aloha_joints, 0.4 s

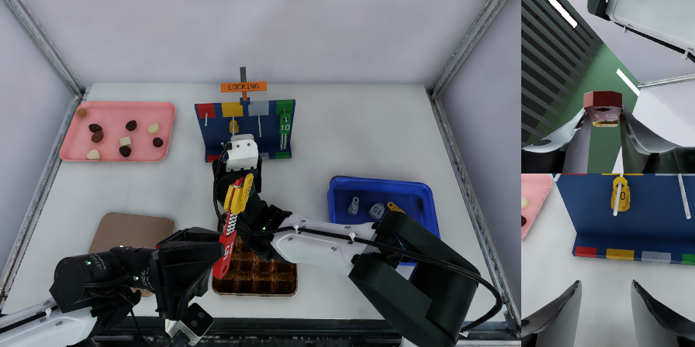R joints 52 112 61 34 40 15, 389 41 136, 96 20 -21, 19 -98 -6, 42. L joints -45 67 18 81 50 107, 132 26 356, -15 -92 35, 63 -36 -69, 26. Camera 27 -23 737, 49 1 -87, 1 -100 0
[-0.794, 1.166, 0.308, 1.409, 0.865, 1.867, 0.29, 0.915, 1.956, 1.070, 0.590, 0.701, 0.264, 0.46]

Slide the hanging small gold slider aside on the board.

[-0.794, 1.166, 0.308, 1.409, 0.865, 1.867, 0.00, 0.901, 2.078, 1.193, 0.663, 0.808, 0.191, 0.45]
